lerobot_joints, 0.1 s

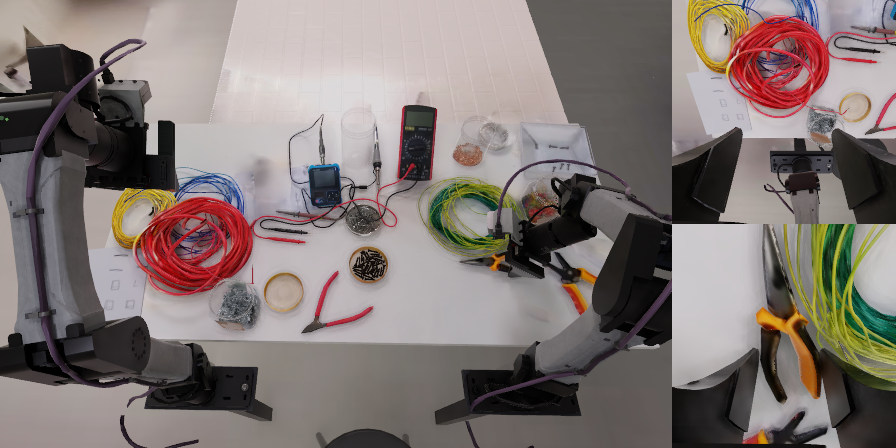R joints -18 99 57 -54 -30 -99, 268 -338 21, 6 50 -86, 99 -17 -2, 59. L joints 10 84 111 -87 5 11, 272 351 312, 49 1 -87, -2 -100 -2, 87. Camera -99 26 843, 49 3 -87, 2 -100 -2
{"right_j1.pos": -17.7, "right_j2.pos": 98.6, "right_j3.pos": 57.1, "right_j4.pos": -54.4, "right_j5.pos": -30.1, "right_j6.pos": -99.3, "right_grip.pos": 68, "left_j1.pos": 10.2, "left_j2.pos": 84.2, "left_j3.pos": 110.9, "left_j4.pos": -87.3, "left_j5.pos": 4.5, "left_j6.pos": 10.6, "left_grip.pos": 100}

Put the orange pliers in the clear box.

{"right_j1.pos": -18.1, "right_j2.pos": 90.4, "right_j3.pos": 58.9, "right_j4.pos": -59.0, "right_j5.pos": -30.9, "right_j6.pos": -92.0, "right_grip.pos": 21, "left_j1.pos": 10.2, "left_j2.pos": 84.2, "left_j3.pos": 110.9, "left_j4.pos": -87.3, "left_j5.pos": 4.5, "left_j6.pos": 10.6, "left_grip.pos": 100}
